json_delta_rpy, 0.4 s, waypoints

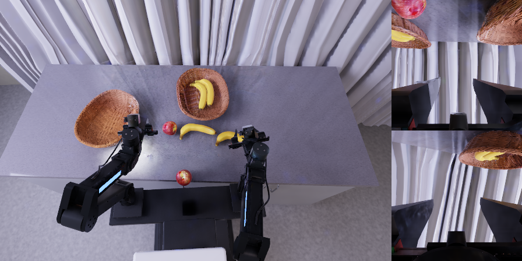R 254 -268 191, 97 5 -25, -9 99 -14, 67. L 318 193 201, 94 -5 -33, 5 100 -1, 52. Camera -199 -49 1052, 47 0 -88, -5 -100 -2

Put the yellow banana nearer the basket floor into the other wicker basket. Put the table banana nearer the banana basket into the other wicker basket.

{"right": {"position": {"x": 11.0, "y": -9.4, "z": -48.2}, "rotation": {"roll": -4.2, "pitch": 15.0, "yaw": 15.6}, "grip": 0.78}, "left": {"position": {"x": 93.3, "y": -120.2, "z": -55.6}, "rotation": {"roll": 0.6, "pitch": 13.1, "yaw": -7.3}}}
